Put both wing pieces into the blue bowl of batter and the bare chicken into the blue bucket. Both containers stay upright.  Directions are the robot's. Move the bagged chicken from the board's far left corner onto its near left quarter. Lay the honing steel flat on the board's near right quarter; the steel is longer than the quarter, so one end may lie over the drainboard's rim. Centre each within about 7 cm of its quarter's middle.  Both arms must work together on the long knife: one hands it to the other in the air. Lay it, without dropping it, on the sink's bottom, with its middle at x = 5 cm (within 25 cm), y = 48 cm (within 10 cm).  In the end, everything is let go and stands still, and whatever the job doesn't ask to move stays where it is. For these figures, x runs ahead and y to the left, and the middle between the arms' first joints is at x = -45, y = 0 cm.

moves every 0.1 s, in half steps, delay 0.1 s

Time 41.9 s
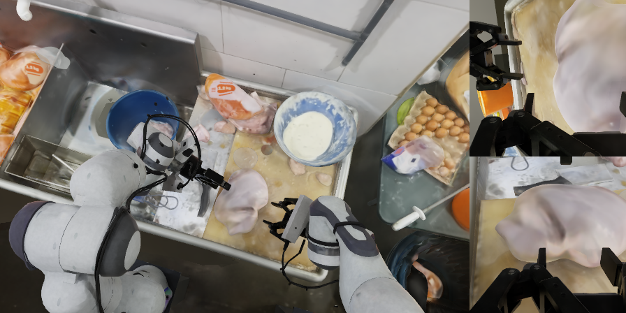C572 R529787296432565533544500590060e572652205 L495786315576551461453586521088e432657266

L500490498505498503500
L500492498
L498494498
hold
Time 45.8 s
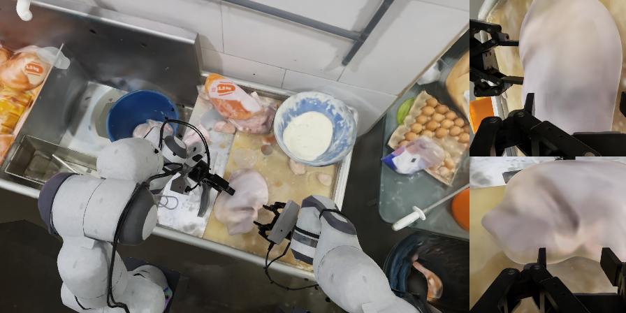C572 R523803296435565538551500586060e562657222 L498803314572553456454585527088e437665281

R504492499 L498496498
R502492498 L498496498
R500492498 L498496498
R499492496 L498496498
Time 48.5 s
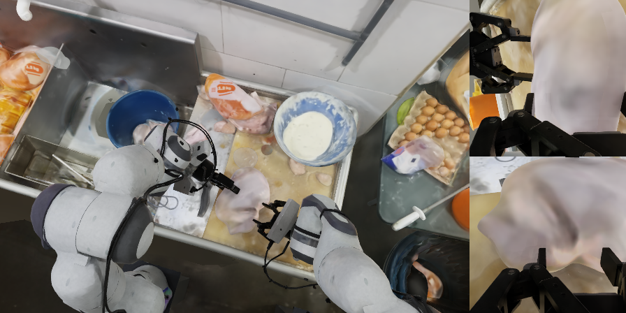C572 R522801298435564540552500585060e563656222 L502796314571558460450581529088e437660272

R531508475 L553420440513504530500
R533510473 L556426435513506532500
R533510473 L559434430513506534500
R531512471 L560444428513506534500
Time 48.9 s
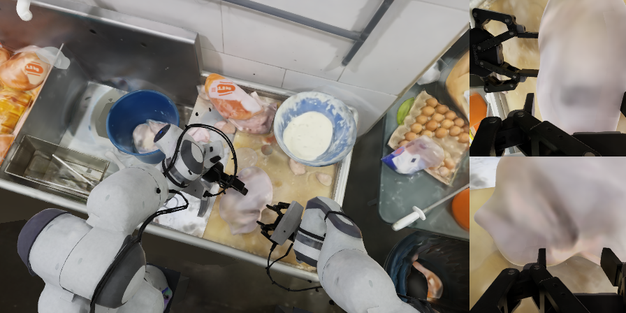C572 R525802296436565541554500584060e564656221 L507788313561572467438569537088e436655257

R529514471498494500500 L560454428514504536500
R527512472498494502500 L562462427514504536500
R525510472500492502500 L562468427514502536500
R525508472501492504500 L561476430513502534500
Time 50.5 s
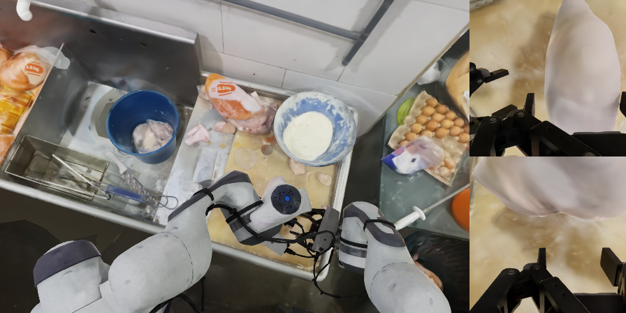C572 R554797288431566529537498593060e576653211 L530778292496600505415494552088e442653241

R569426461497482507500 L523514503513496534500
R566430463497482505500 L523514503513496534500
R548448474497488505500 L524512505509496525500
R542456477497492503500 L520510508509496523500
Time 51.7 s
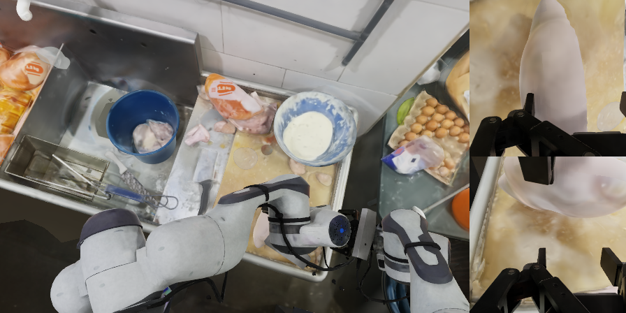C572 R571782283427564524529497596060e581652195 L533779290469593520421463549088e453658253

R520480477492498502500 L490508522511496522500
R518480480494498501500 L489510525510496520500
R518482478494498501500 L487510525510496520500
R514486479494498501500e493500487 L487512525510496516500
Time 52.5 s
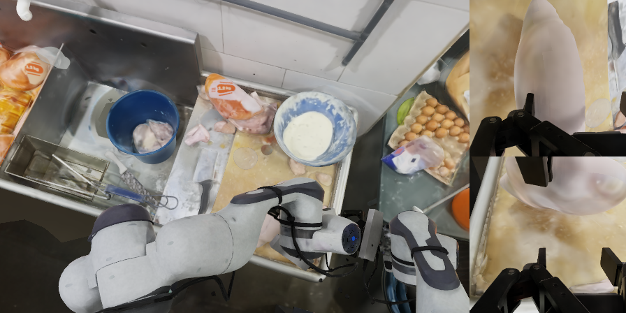C572 R574779283427564524529497596060e580652193 L532777291461589524424454547088e456659255

R504496481492496500500 L490516522504496509500
R505496485494498499500 L492516520504496507500
R502496491 L494516518503496505500
R501496496 L494516518503496505500
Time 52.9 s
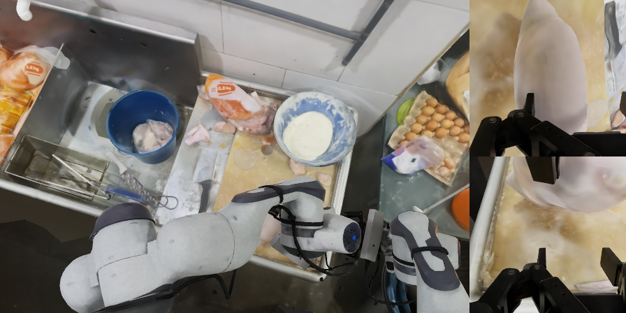C572 R575779281427565521528500596060e580652192 L532777292459588525425452546088e456660256

R498496498 L495514515503496505500
R498498498 L497514513
L498512509
L503508503
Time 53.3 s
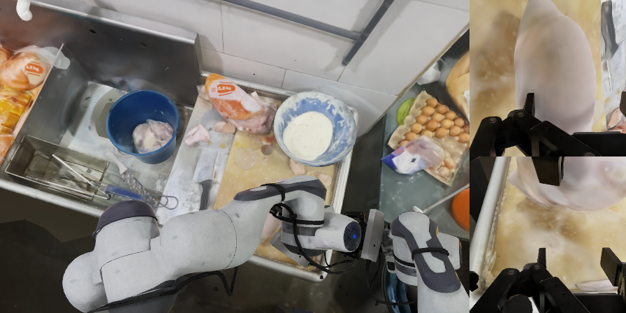C572 R575778281427565521528500596060e580652192 L530779294457587525426450544088e457660257

L506500501
L504496499
L504494499
L504492499
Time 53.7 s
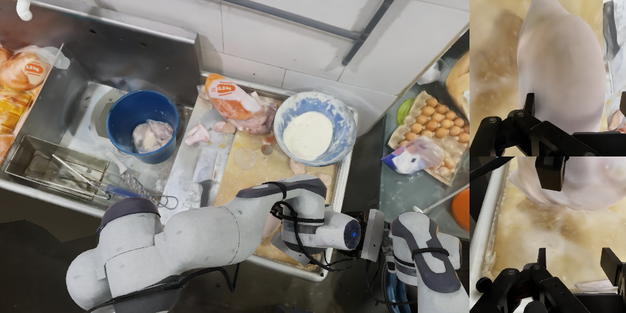C572 R575778281427565521528500596060e580652192 L531780294456586525426449544088e458661259

L504492499
L504492499
L504492499
L504494499
L504494499
L502496498
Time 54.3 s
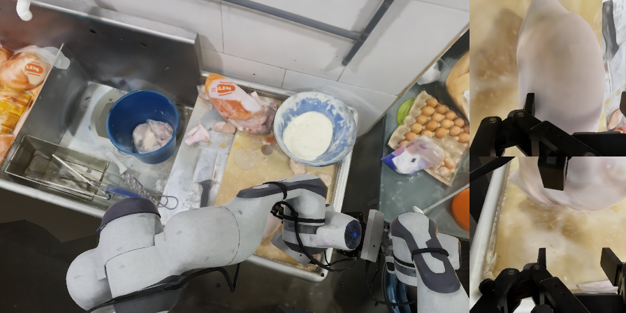C572 R575778280427565521528501596060e580652192 L531780294456586525426449543088e459661258

hold
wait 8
L500502502496498493500
L505506503491496486500
L508510507487494478500
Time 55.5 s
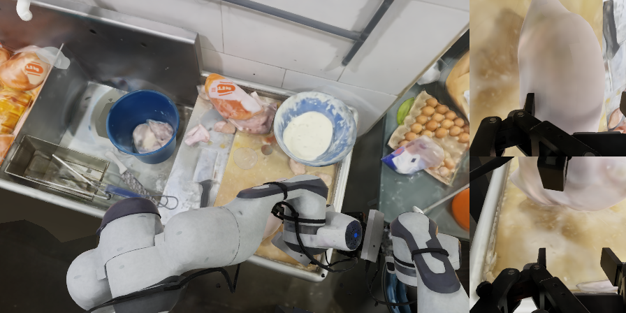C572 R575778280427565521528501596060e580652191 L532780294457587525425450544088e458661258

L506514509484494473500
L503514512484494471500
L498514511484494471500
L498514509486494470500
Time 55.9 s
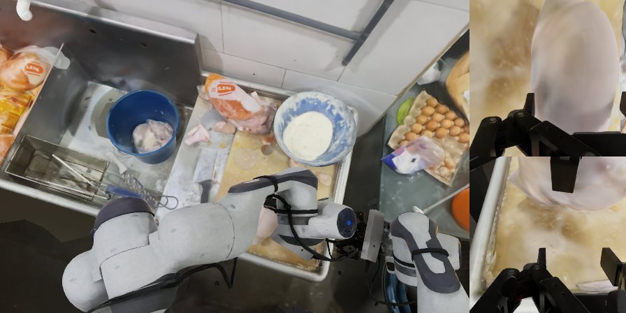C572 R575778280427565521528500596060e580652191 L534781295466592518418461543088e456660258

L497514507486494472500
L497514507487496476500
L495516507489496478500
L498516509490498480500
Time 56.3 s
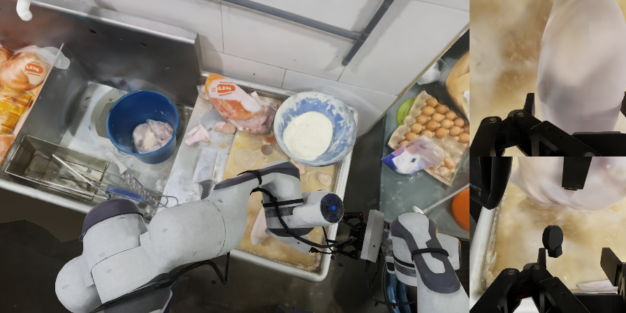C572 R575778280427565521528500596060e580652191 L536784297478597510413475542088e453659258

L497516507492498483500
L495514507493500487500
L497512505496500491500
L497508503496500493500
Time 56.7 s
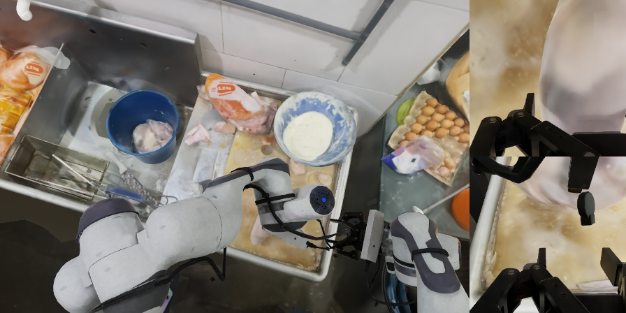C572 R575778280427565521528500596060e580652191 L536786298482598508411481541088e452659258

L498506500497500495500
L498506498497500495500
L498506498497500495500
L498506498497500495460
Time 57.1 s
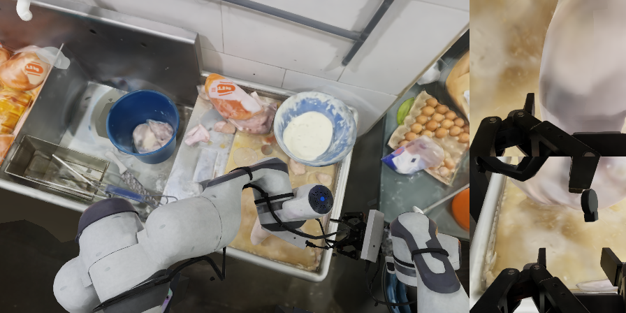C572 R575778280427565521528500596060e580652191 L536786298483598508411481541088e452659258

L498506498497500495460
L496504501497502497460
L496502501499502496460
L496500501500502498460
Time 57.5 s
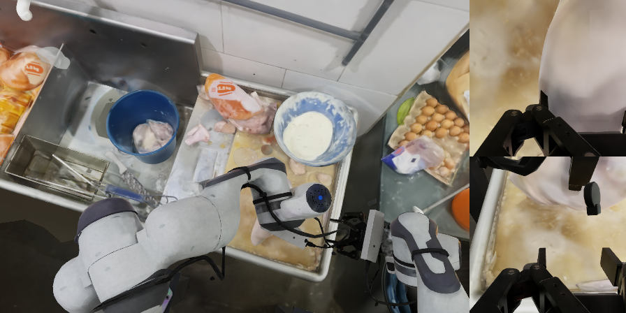C572 R575778280427565521528500596060e580652191 L536787298484599506411483541062e452659258

L498502500500502498460
L498502500500500500460
L498502500500500500460
hold
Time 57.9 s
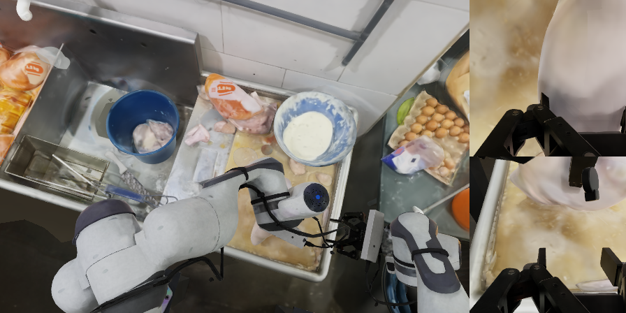C572 R575778280427565521528500596060e580652190 L536786298485599507411484542060e451658257

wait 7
R505462505 L496468501
R512422508 L494434501
R513410512502496498500 L479410509
R513406514499492496500 L466390513504498501490
R511424514501486494500 L444392526510494498490
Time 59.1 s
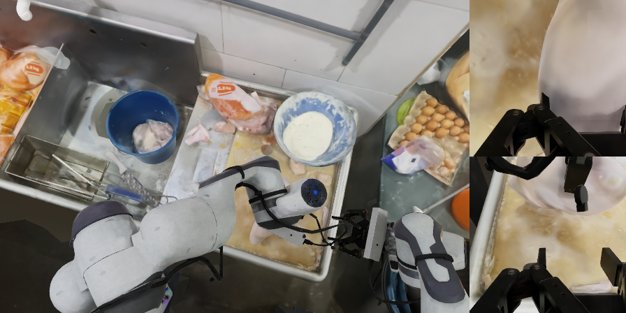C572 R575771282427565522527497596060e580653186 L534785299486599503410486542060e449657256

R507444515498482490500 L428402536516492497490
R505464515496480489500 L422416537515492495490
R500476518495478485505 L417432540515492495490
R499480523497474484505 L419440544514492491490
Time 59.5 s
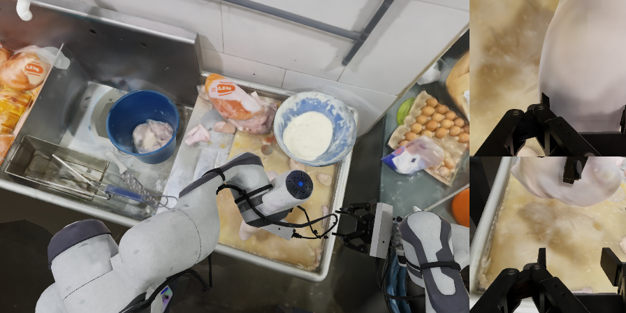C572 R575762285428566521520491598060e579653180 L523778303486599505409485538060e444654247

R495482526496472482505 L422446547516492490490
R496488521495476487500 L447446538514494491490
R497492523497474484500 L447444538514494491490
R499496523497472484500 L447444540514494489490
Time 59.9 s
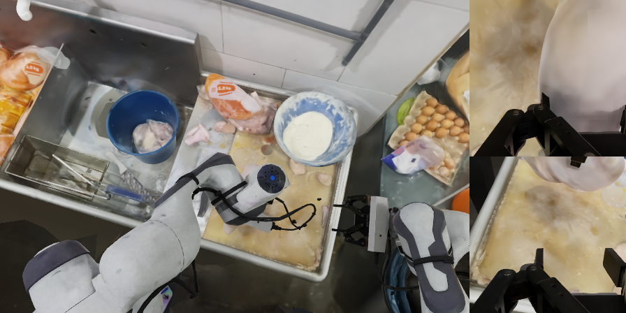C572 R573758288431571516509487599065e578653181 L508779309488599507407486533060e438652238

R498498527498468482500 L440442545514494489490
R501502524497472484500 L453442541514494491490
R500506527496470482500 L448442542514494491490
R500510527496470482500 L448442544516494488490
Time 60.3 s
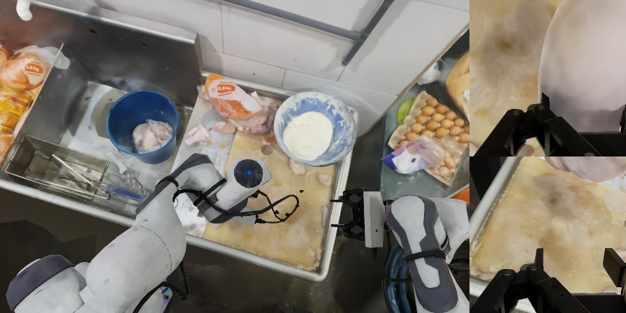C572 R572756291435575512499483599065e578653182 L499779313490599509405488529060e435652234

R498508531498466480500 L441442547516494488490
R502510526497472484500 L454442543514496491490
R502510528497472484506 L450440543514494491490
R502510528496472482506 L451440547514494489490
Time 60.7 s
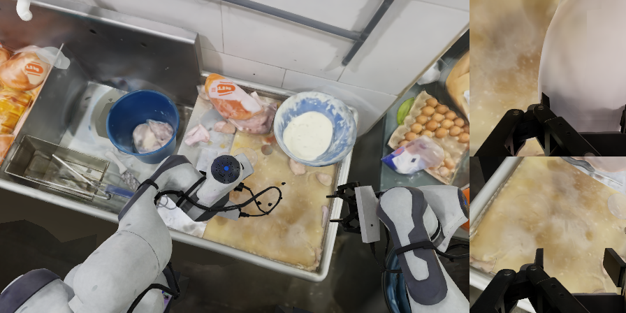C572 R570756294439579507486480597065e578652185 L488779318492599511404489525060e432652230

R501508533498468480505 L444440553516494488490
R500508529496474482500 L455442548516496490490
R498508531496472482500 L452442551516494490490
R500510531496472482500 L450442554516494490490
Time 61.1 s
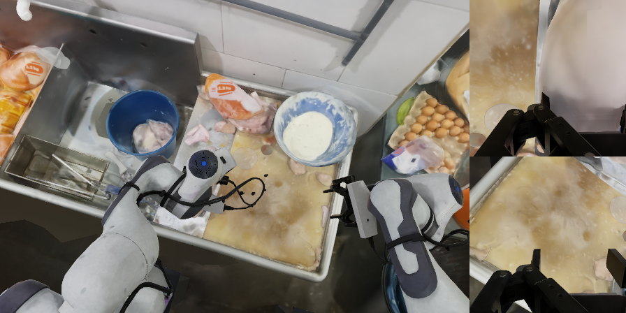C572 R569755297444583504474478594070e577652188 L477779322495599513403492521060e430652227

R501510535498468480500 L443442559516494490490
R502510530496474482500 L456442554515496493490
R501510533496472482505 L453444559515496495490
R499510533498472482505 L453444565517496494490
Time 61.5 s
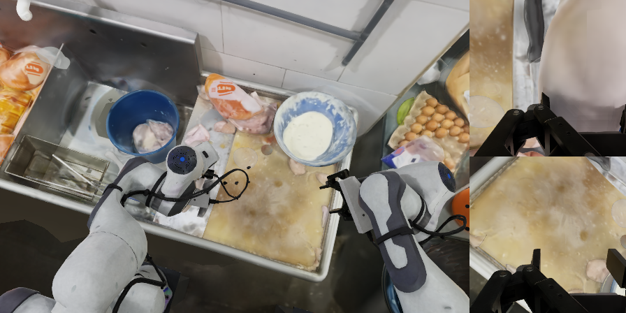C572 R567754300449586500462477590070e577652191 L467779327496599516402494517060e429652226

R499510535500468480505 L444446573520496496490
R500512531498474482500 L455446567518496496490
R499512535498474480500 L452448572518496500490
R500512537498472480500 L449452578517496503490
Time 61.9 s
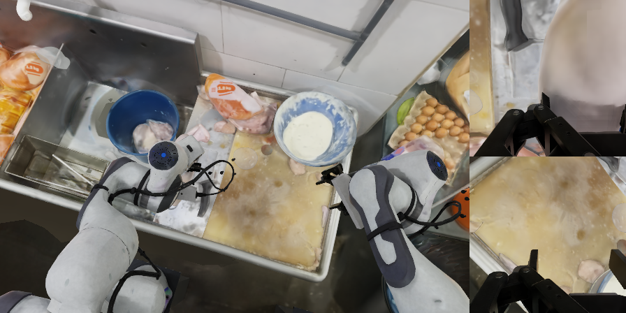C572 R566753303455589498451477584075e576652193 L457779333498598519401495513059e429652227

R499510541499470478500 L445454589519496502490
R500512537498476482500 L460456580515498503490
R500512539500474482500 L460464588515500503490
R501514541500472480500 L459468597515500505490
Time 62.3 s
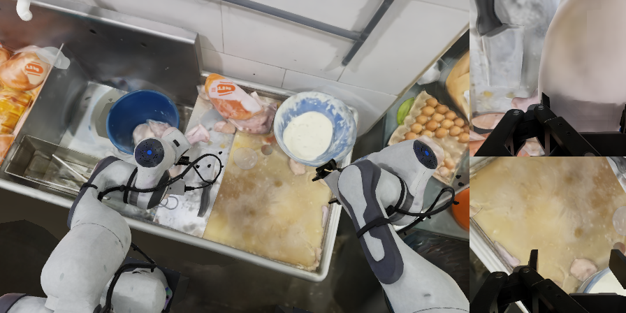C572 R564751306462592496440478577075e575652196 L447778338496597523401494509059e430652228

R499512543501470477500 L454470610515498505490
R496512548501468475506 L450472621516496507490
R494510550503466475506 L448472630516496509490
R494512550503466475506 L451472633517494511490
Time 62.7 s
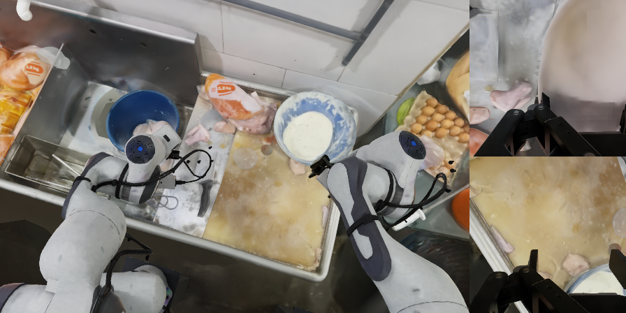C572 R563750310470595496429481568078e575652198 L438780345493596527401490507059e430652234

R496512550503468477500 L458474638517494511490
R496512548503468477500 L463476641517494513490
R496512548501468477500 L465478644519494512490
R498514539500476482500 L479472623516494509490
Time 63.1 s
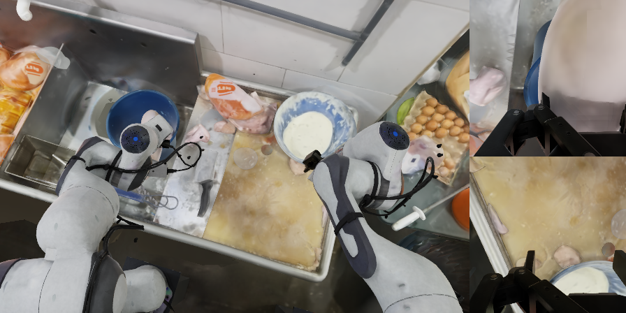C572 R561749315480598497417485554081e573652201 L428782358485594531402483505059e428652247

R499514541500476482505 L475474624516494509490
R499514543500474480505 L470472627517494513490
R499512543501472477500 L463470633519494514490
R497512542500476480500 L467468624519494512490
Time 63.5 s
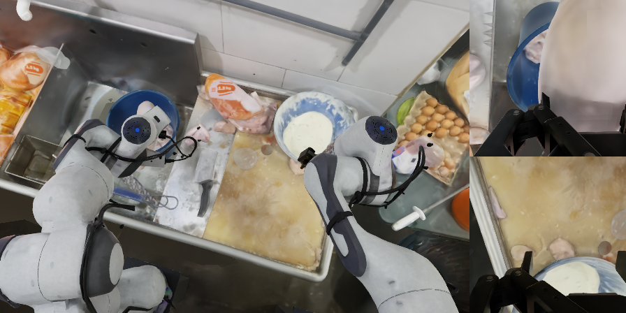C572 R560748318486599499412488546086e572652203 L424785366482592533402480503059e426654256

R496514540500480482500 L466468620517494513490
R500516537499482484500 L466466609517494513490
R501516535499482484500 L467464603517494513490
R503516532497484486500 L468462597515494513490
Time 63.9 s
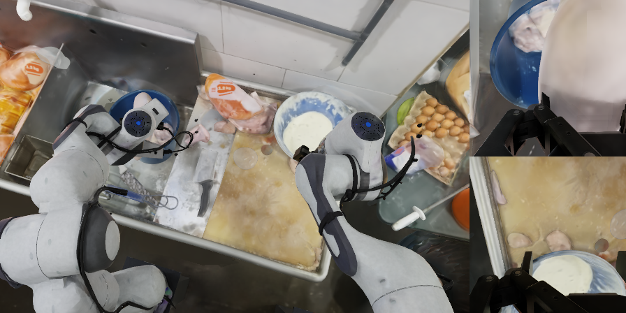C572 R559748321492600501408492538086e572652204 L420787374478591536403477501059e423656265

R502516530497486486500 L470458590515494513490
R502516528497488488500 L475456585515494513490
R504518528496490489500 L478454580515494513490
R503518526496490489500 L479454576513494512490
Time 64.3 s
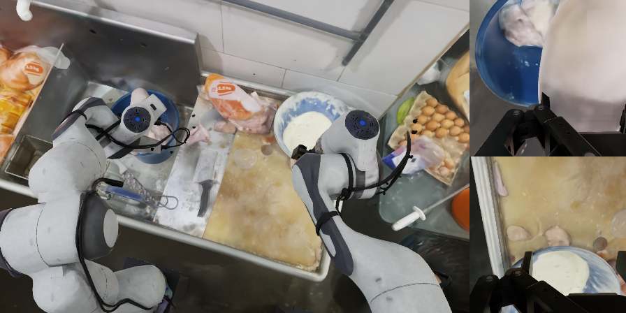C572 R558747322494600502406494533086e571652205 L417788379476589538403475499059e421658269

R503518526496490489500 L481454576513494512490
R502518526496490489500 L481454576513494514490
R502518526496492489500 L484454571513496514490
R503518524496494489500 L488452566513496512490
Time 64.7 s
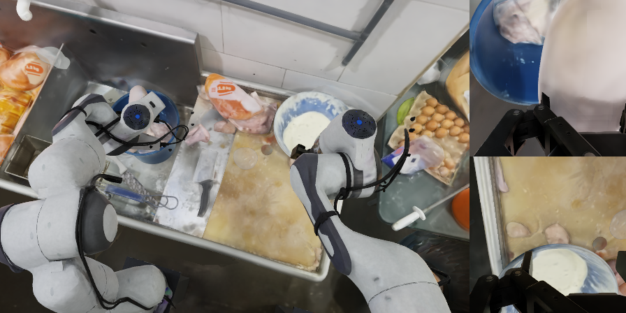C572 R558747323496600503405495530086e571652205 L415789382475589538404474498059e420659271

R505520522494496491500 L491452561513496512490
R505520522494496491500 L492450559512496510490
R507520521494496491500 L492448557512496510490
R507520521494496491500 L492448557512496510490
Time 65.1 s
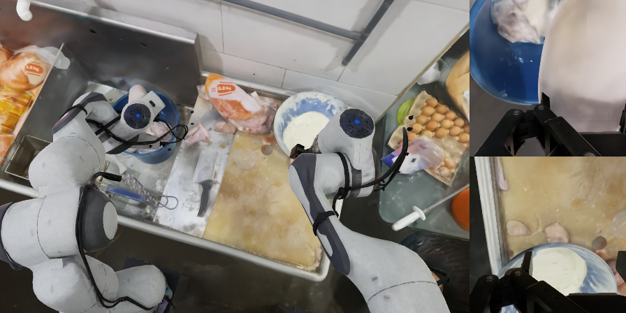C572 R558747324497600503404496529086e571652206 L415789383474589538404473498059e420660272

R504520518494498493500 L493452555512496510490
R503518512495500495500 L497460544509498506490
R501512504 L498476527507498503490
R502502498 L496492511
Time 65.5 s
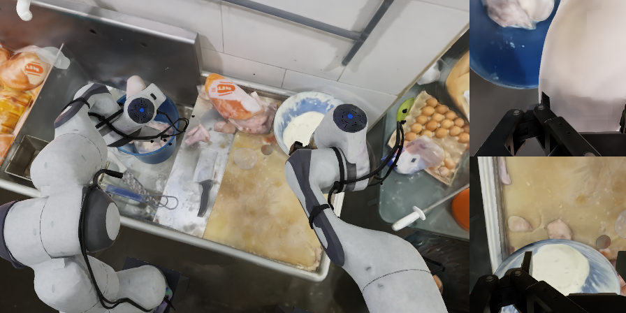C572 R558750327500600501404500527086e570653210 L414782390470585543405469495059e421660272

R503496493 L495504497
R502492491 L494508493
R502492491 L498508492
R502494491 L501504494
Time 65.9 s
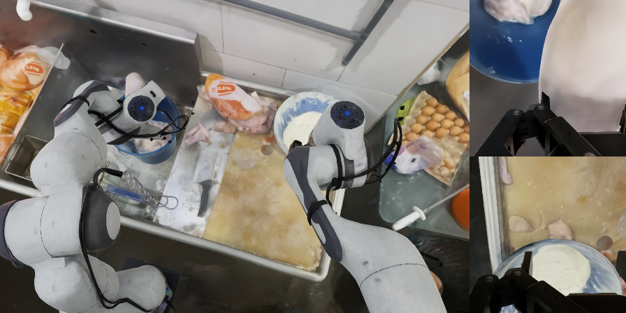C572 R558750327501600500404501527086e569653212 L414783390470585543405469494059e421660273

R502496491 L503500495
R502496491 L501498496
R502496491 L501496496
R502498491 L501496496
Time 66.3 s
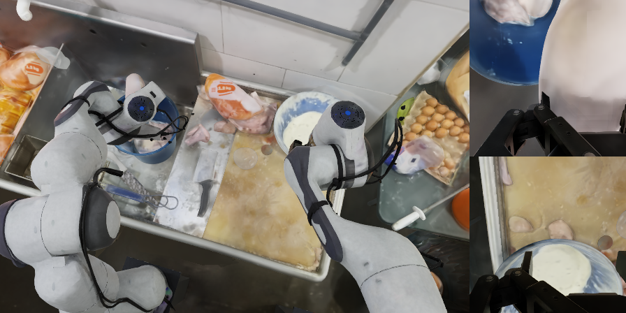C572 R558749327501600500404501528086e569653211 L414783390470585542405469494059e421660273

R501502494 L501496496
R501504494 L501498496
R499506496 L501496496
R500504498 L501498496
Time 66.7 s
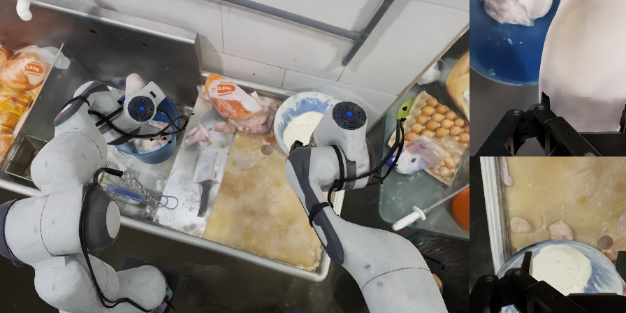C572 R558749326501600500404501528086e570653210 L414783390470585542405469494059e421660273

L502496498
L502496498
L502496498
R499500504 L502496498
R499500504 L500496498
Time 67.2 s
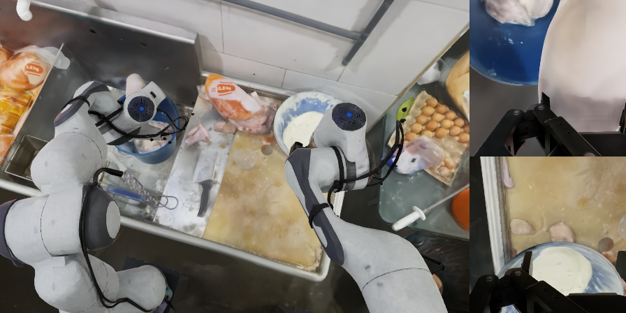C572 R558749326501600500404501528086e570653210 L414783390470585543405469494059e421660273

L500496498
L500496498
L500496498
hold
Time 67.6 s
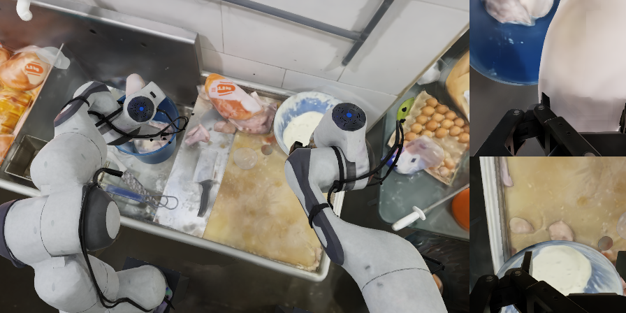C572 R558749326501600500404500528086e570653210 L414783390470585543405470494059e421660273

hold
hold
hold
hold
